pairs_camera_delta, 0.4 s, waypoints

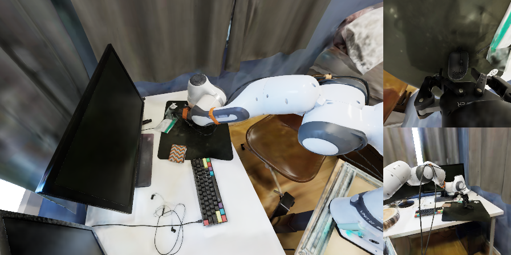R 21 -60 939, -1 40 92, -91 -38 15, 83. Camera 746, 0 -61 -79

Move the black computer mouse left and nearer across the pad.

position x=-4 y=+0 z=+22 rotation rx=+1.8 ry=-0.6 rz=-0.1 grip=+1
